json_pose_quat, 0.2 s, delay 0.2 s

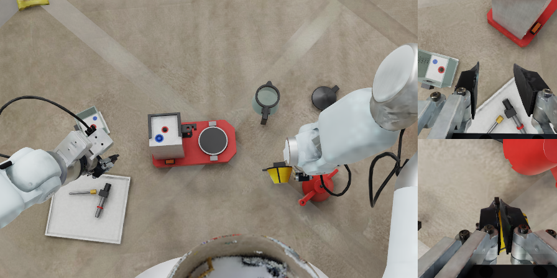R 363 -223 70, 9 -3 -100, -99 5 -9, 5. L 430 213 164, 33 -35 -88, -82 -57 -8, 35. Camera 102 24 1435, 25 -3 -97, -11 -99 0
{"right": {"position": [0.363, -0.223, 0.070], "rotation": [0.023, -0.689, 0.723, -0.043], "gripper": 0.005}, "left": {"position": [0.430, 0.213, 0.164], "rotation": [0.079, 0.855, -0.455, 0.237], "gripper": 0.035}}

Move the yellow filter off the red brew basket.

{"right": {"position": [0.367, -0.210, 0.066], "rotation": [0.086, -0.764, 0.639, 0.015], "gripper": 0.000}, "left": {"rotation": [0.079, 0.854, -0.456, 0.236]}}
